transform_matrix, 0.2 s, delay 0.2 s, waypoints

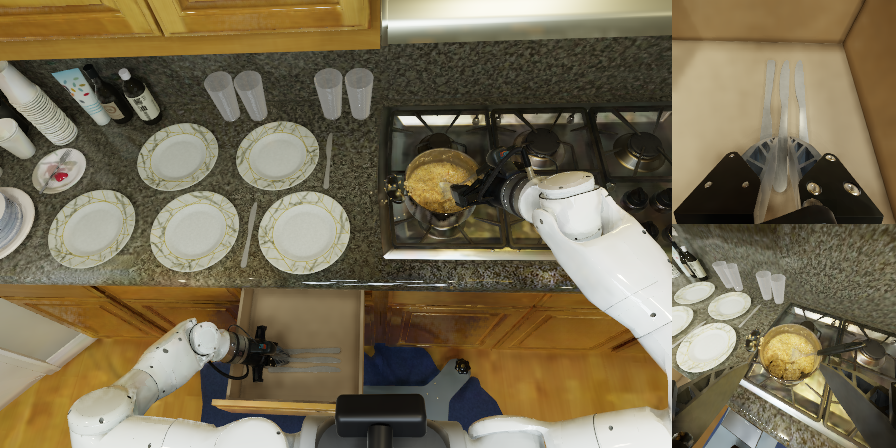R 528 -216 310, 65 28 -70, 39 -92 0, 84. L 262 252 -178, 1 -59 -81, -100 -1 -1, 11. Camera 0 6 1144, 46 7 -88, 0 -100 -8
right matrix: 0.650 0.387 0.654 0.528 0.271 -0.922 0.277 -0.216 0.710 -0.003 -0.704 0.310; gripper: 0.084
left matrix: -0.001 -1.000 0.013 0.262 -0.807 -0.007 -0.590 0.252 0.590 -0.011 -0.807 -0.178; gripper: 0.011

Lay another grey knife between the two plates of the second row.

right matrix: 0.651 0.384 0.655 0.528 0.269 -0.924 0.274 -0.216 0.710 -0.002 -0.704 0.309
left matrix: 0.012 -1.000 0.010 0.258 -0.811 -0.015 -0.585 0.254 0.585 -0.001 -0.811 -0.169; gripper: 0.000
